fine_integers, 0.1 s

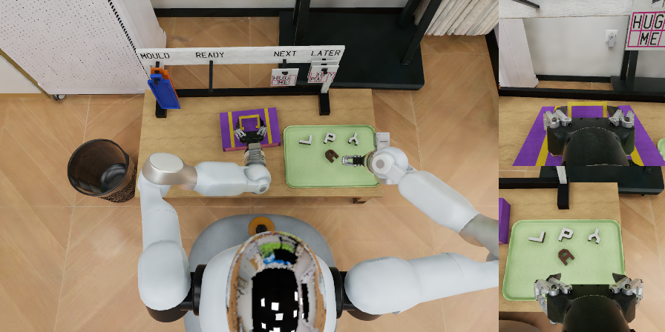R 434 -353 359, 35 0 -94, 1 -100 0, 101. L 621 43 305, 93 10 -36, 11 -99 0, 82. Camera 32 32 1584, 29 1 -96, 0 -100 -1
43406,-35302,35868,-30909,-78,-5536,10067,62138,4262,30491,-25408,-1326,-17345,8175

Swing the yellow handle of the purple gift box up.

43419,-35305,35872,-30921,-63,-5526,10120,62216,4392,30610,-25385,-1516,-17370,9018
